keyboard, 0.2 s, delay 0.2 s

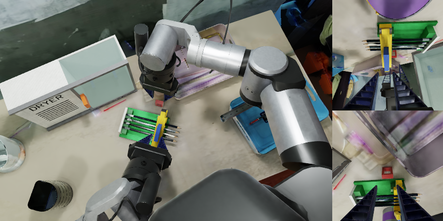R -25 904 278, -3 99 -13, 96 0 -29, 41. L -32 843 126, 16 78 61, -96 -1 27, 30. Camera 982, 0 97 25, 100 0 0

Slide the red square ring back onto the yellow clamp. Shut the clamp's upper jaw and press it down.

R> f5 w1 q1
